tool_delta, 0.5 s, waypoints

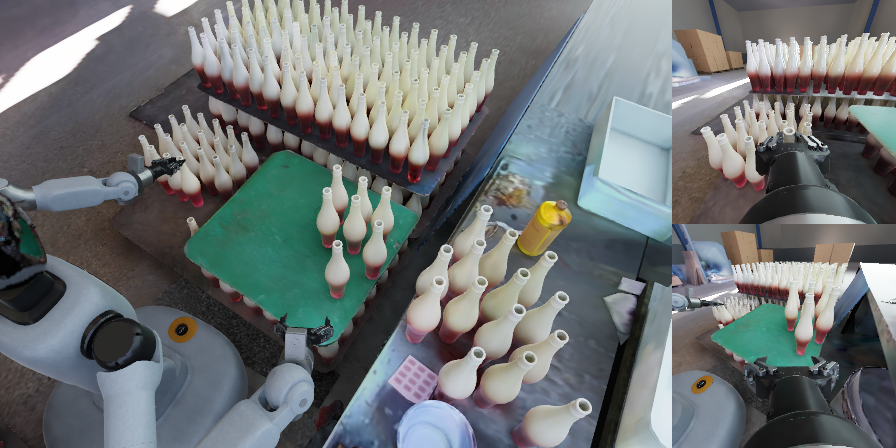R -81 1072 487, 4 59 80, 100 1 -6, 102. L -608 1225 1209, 38 42 83, 91 0 -41, 27. Camera 1271, 0 81 59, 100 0 0

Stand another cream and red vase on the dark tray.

L460468558506499498473
